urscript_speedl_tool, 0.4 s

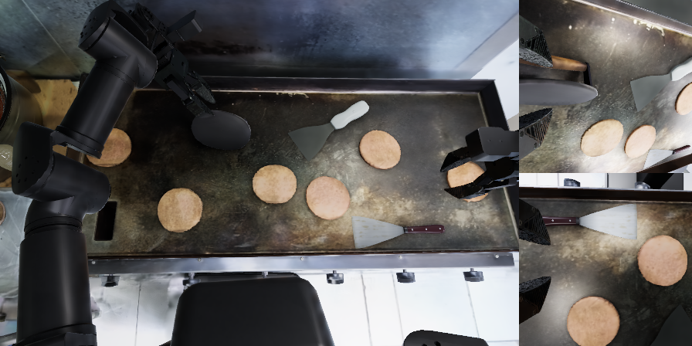R 448 628 196, -17 99 0, -3 0 100, 40. L -88 703 401, 59 75 -28, 2 -37 -93, 51. Camera 801, 5 95 31, 100 -5 0

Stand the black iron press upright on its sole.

speedl(in_tool([0.000, 0.000, 0.000, 0.00, 0.00, 0.00]), a=5) # right
rq_move(146) # right
speedl(in_tool([-0.001, 0.003, 0.078, 0.00, 0.00, 0.00]), a=5) # left
rq_move(234) # left
